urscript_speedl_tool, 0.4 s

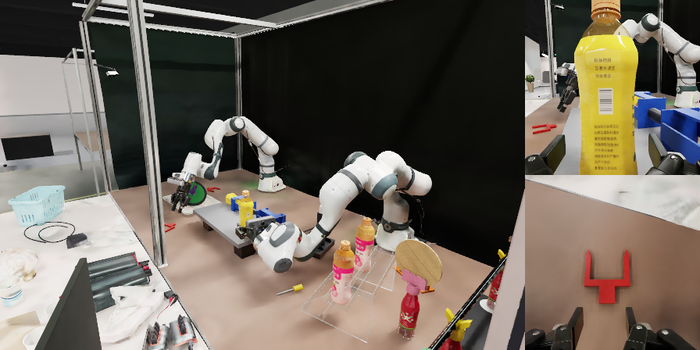R -497 673 1580, -27 87 -41, -84 0 55, 48. L -69 585 1222, -40 -3 91, 91 -1 40, 87. Camera 755, 0 28 96, 100 0 0

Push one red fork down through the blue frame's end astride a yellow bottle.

speedl(in_tool([0.000, 0.000, 0.000, 0.00, 0.00, 0.00]), a=5) # right
rq_move(115) # right
speedl(in_tool([0.001, 0.000, 0.027, 0.01, 0.00, 0.01]), a=5) # left
rq_move(1) # left
